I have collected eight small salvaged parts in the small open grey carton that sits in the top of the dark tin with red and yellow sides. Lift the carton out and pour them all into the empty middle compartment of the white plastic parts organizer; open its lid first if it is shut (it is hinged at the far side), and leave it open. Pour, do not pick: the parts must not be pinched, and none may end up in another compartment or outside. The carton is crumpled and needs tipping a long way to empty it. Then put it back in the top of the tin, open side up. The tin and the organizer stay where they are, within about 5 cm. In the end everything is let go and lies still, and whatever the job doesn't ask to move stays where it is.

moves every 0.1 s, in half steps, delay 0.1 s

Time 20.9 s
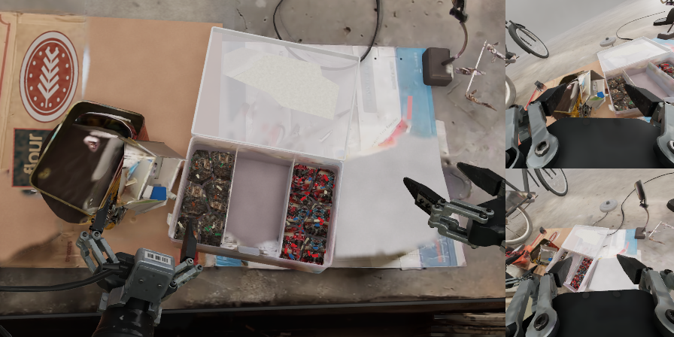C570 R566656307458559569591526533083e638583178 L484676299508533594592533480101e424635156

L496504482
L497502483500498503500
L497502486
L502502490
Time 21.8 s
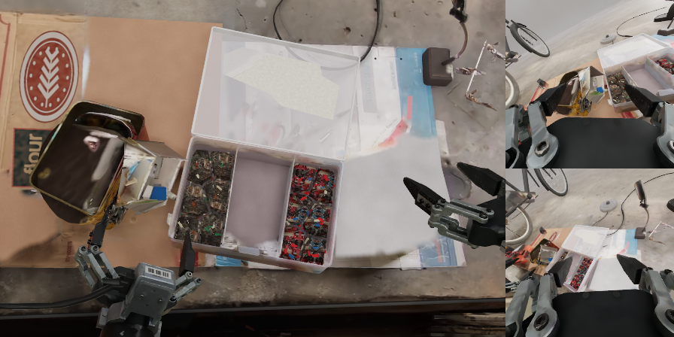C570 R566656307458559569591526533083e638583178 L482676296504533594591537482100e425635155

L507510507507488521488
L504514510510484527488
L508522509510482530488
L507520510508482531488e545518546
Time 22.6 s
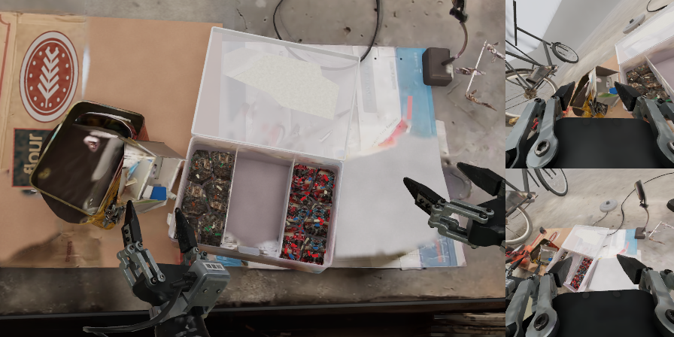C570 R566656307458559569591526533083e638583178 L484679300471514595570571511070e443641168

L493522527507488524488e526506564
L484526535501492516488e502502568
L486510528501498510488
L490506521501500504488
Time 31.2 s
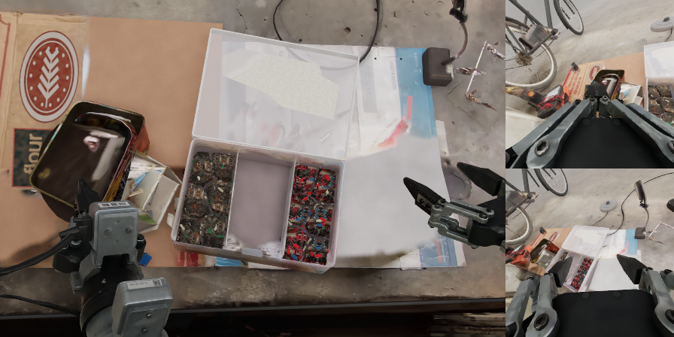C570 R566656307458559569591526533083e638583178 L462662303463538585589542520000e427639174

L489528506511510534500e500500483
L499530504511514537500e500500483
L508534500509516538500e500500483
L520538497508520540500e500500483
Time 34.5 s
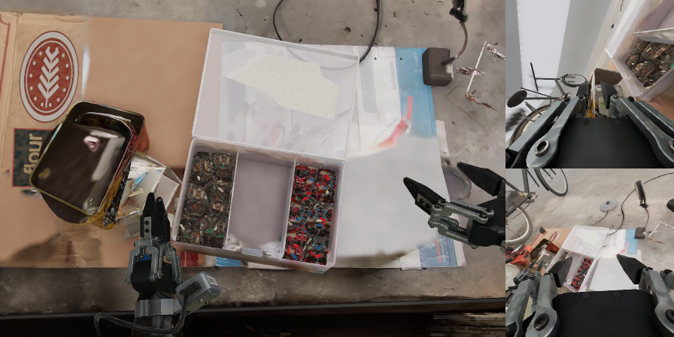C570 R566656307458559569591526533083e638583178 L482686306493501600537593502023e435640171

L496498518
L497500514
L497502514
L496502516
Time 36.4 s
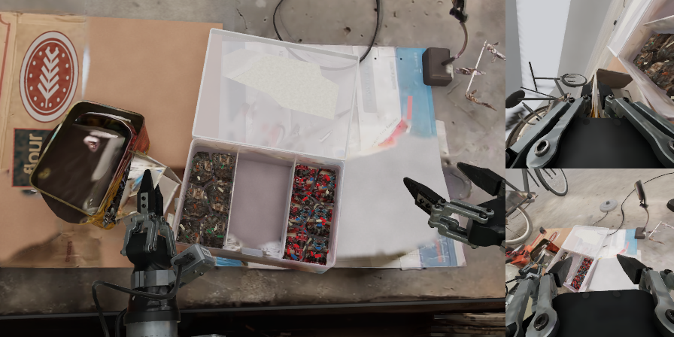C570 R566656307458559569591526533083e638583178 L481686313493500600536593502009e433640179

L500500500500500500495
L500500500500500500495
hold
hold
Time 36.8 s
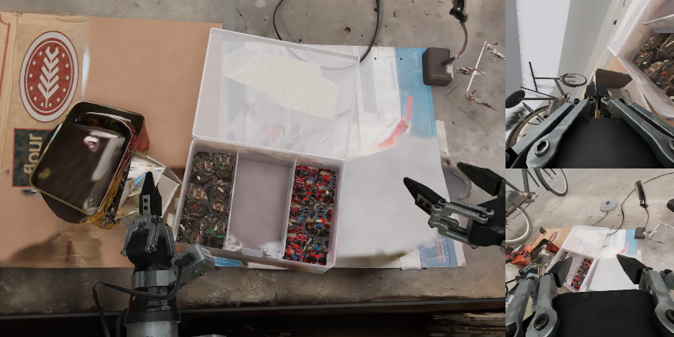C570 R566656307458559569591526533083e638583178 L481686313492500600536593502002e433640179

hold
L501500499500500500505
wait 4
L500498494
L499494490
L495490483
L492486477501502499500
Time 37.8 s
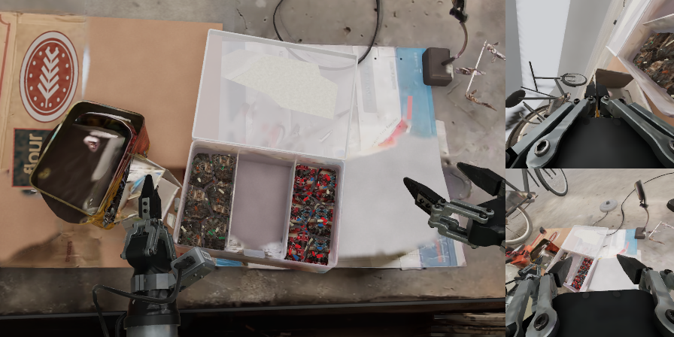C570 R566656307458559569591526533083e638583178 L480685311492500600536593502002e432640177

L490484473
L492484472
L497488483
L497490486
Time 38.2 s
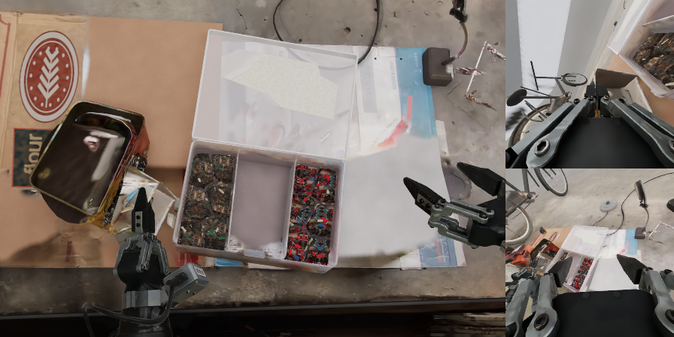C570 R566656307458559569591526533083e638583178 L479684306493501600537593502002e429639173

L493490487
L493492484501498499500
L495492486
L494494491e492498500
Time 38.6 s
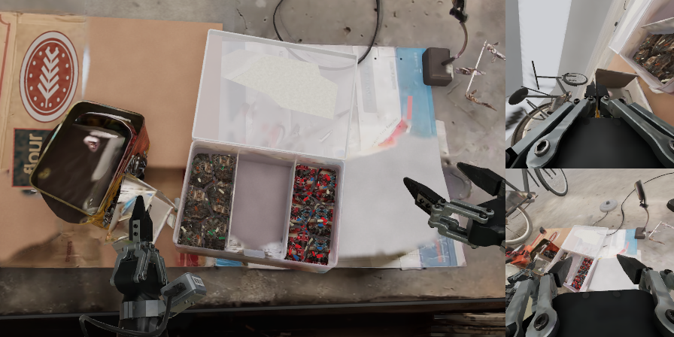C570 R566656307458559569591526533083e638583178 L479682303493500600538593503002e427639171

L492494491
L493492490501498501500
L496492490
L497496494
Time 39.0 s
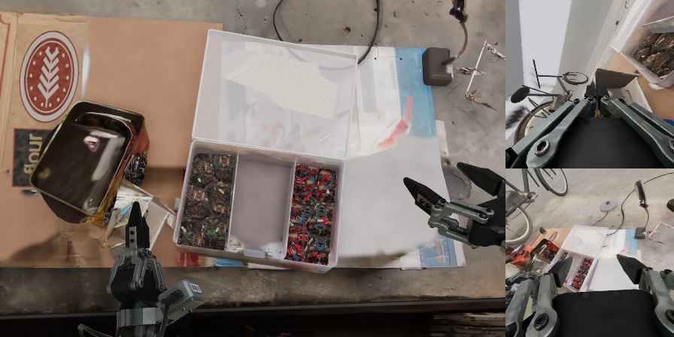C570 R566656307458559569591526533083e638583178 L477682300492500600537593503002e426638170

L499496499
L499496501
hold
L499496501
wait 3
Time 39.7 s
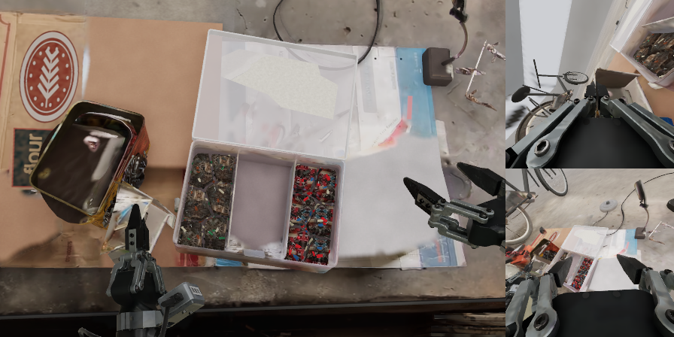C570 R566656307458559569591526533083e638583178 L477681300491500600537593503002e426638169

hold
L496498493
L495496486500498500500
L490496470500494497500
L488494462500492494500
L485496459499488484500
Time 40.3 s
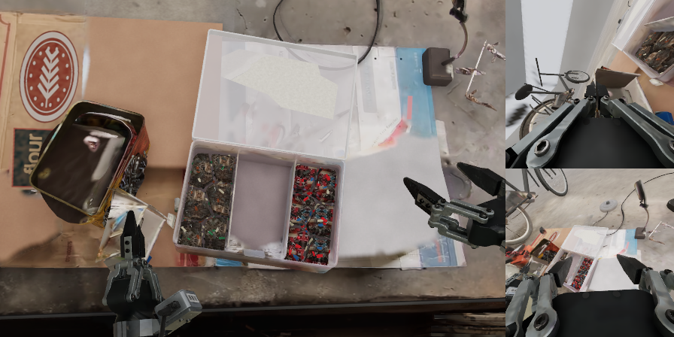C570 R566656307458559569591526533083e638583178 L476680296488499599538592505002e426638166

L482496462499486476500
L482496467497486472500
L481498471497486472500
L480498477499488470500
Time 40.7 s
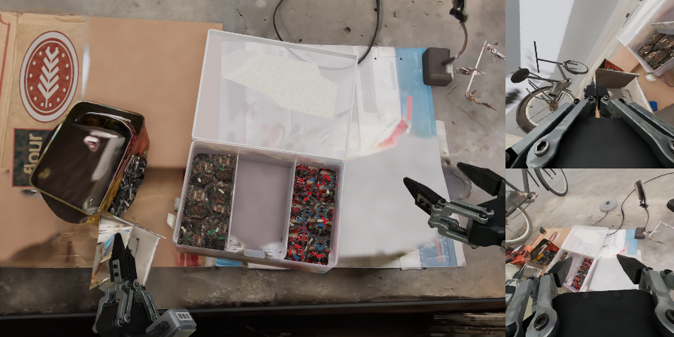C570 R566656307458559569591526533083e638583178 L472679289479503598553584509002e429637159

L479504479498488469500
L472508483496490470500
L473510487496492470500e487494487
L468516493496492470500e479492493
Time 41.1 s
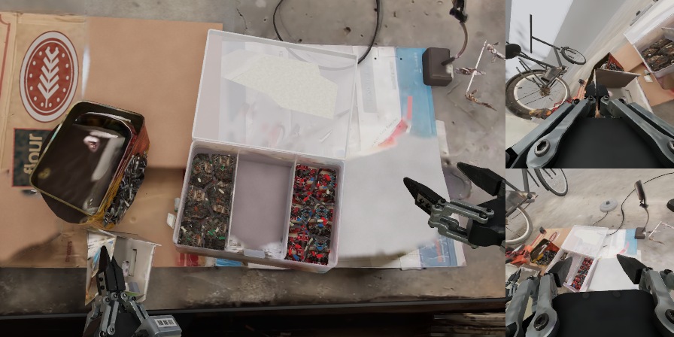C570 R566656307458559569591526533083e638583178 L467681286474511596570571511002e429636154

L469516497496494470500
L467518498496496470500
L465520498496496470500
L465522498496494470500
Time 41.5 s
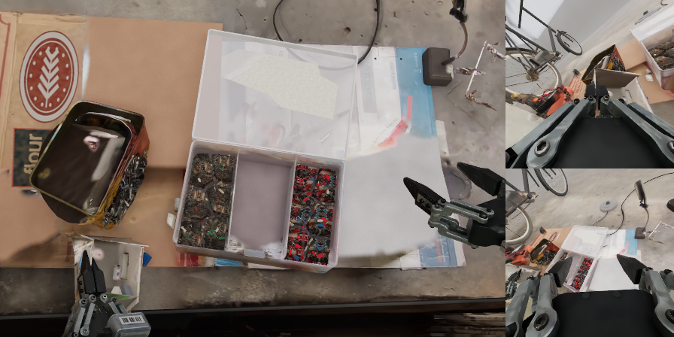C570 R566656307458559569591526533083e638583178 L461685285474519594583554512002e425634152

L465520498495494469500
L465520498493494470500e473488490
L463518497495494472500e472486491
L469516500496496470500
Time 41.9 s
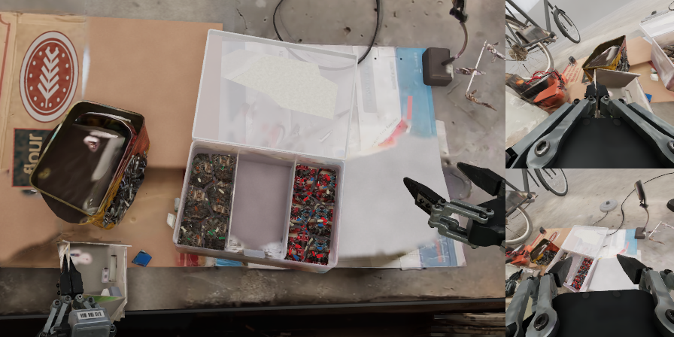C570 R566656307458559569591526533083e638583178 L454689285475529592592536514002e421632149

L466518500496496470500
L460518500496494470500
L460520500496494470500
L458518502499494473500
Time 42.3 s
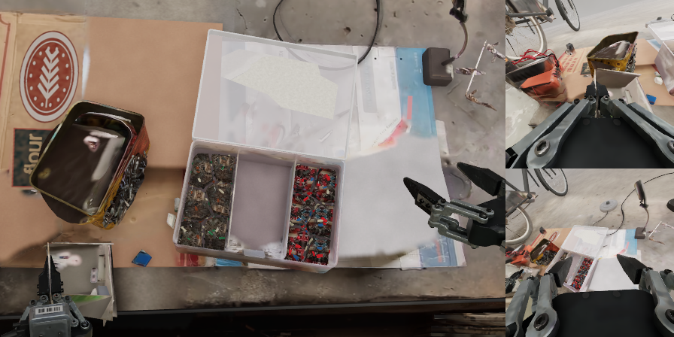C570 R566656307458559569591526533083e638583178 L447694285479537590598515517002e417630147

L456516504500494477500
L469512502499496487500
L473512501499498493500
L477512503500498492500
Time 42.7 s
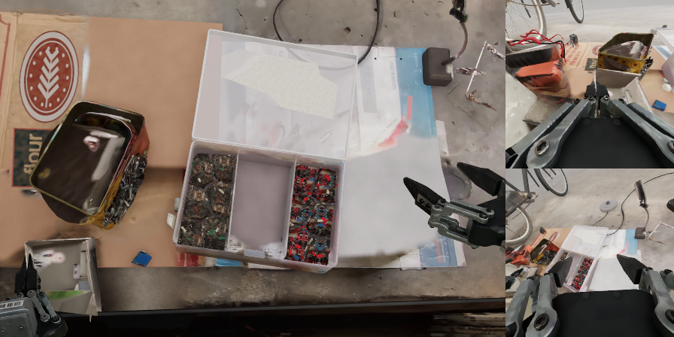C570 R566656307458559569591526533083e638583178 L441696286481540590598503519002e415628146

L472510503500498494500
L479510501501498496500
L484510501
L489514503
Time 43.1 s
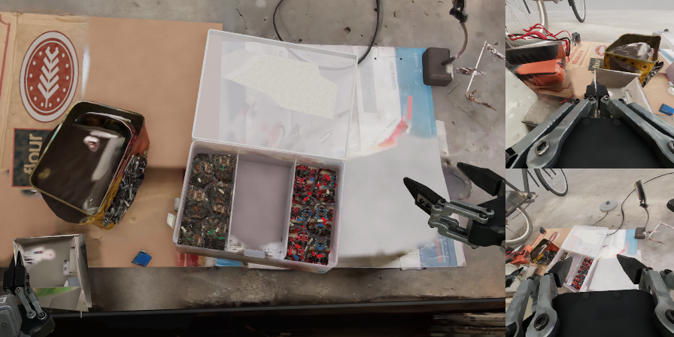C570 R566656307458559569591526533083e638583178 L437697287481539590598500520002e413628146

L489512506500498497500
L489508506
L493508504
L496510504
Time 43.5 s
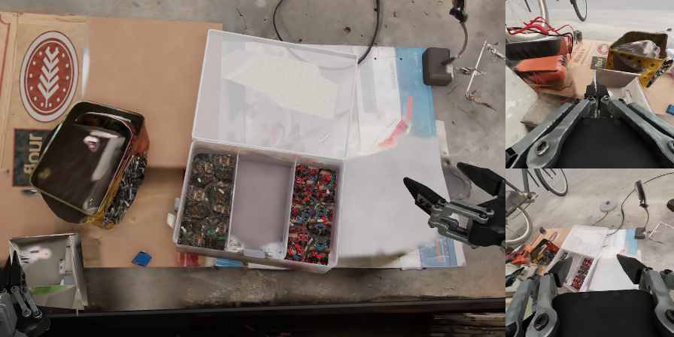C570 R566656307458559569591526533083e638583178 L435699288481539590598499521002e414628147

L497506503
L499504501
hold
hold
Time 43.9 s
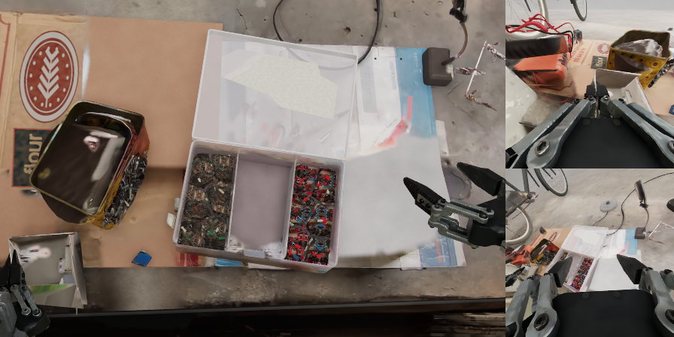C570 R566656307458559569591526533083e638583178 L435699288481539590598499521002e414628148

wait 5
L500502500
L500504503
L500506503
L500506503
L501506501
L503506503
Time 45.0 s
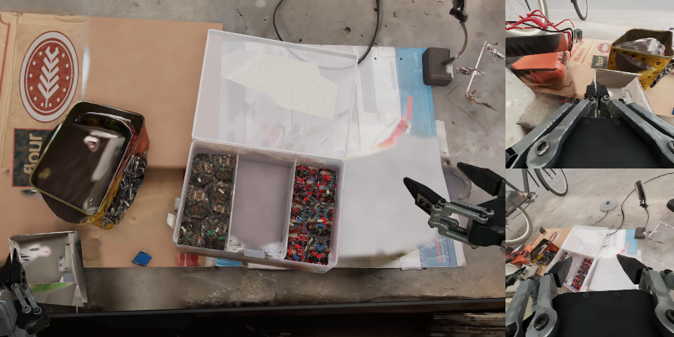C570 R566656307458559569591526533083e638583178 L435700289481539590598499521002e414629148

L503506503
L500500500
L500500500
hold
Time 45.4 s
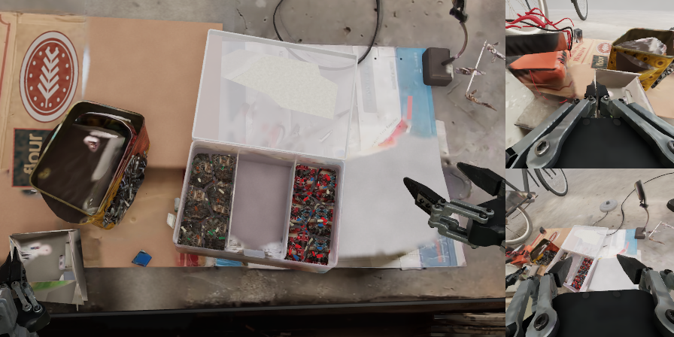C570 R566656307458559569591526533083e638583178 L435701289481539590598499521002e415629149

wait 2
L500500500500500500540
L500500500500500500540
L500500500500500500540
L500500500500500500540
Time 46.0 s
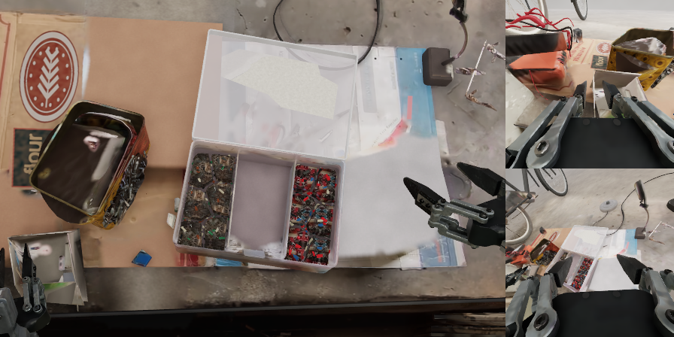C570 R566656307458559569591526533083e638583178 L435701289481539590598499521042e414629149

L500500500500500500533
L500500500500500500522
L500500500500500500508
hold
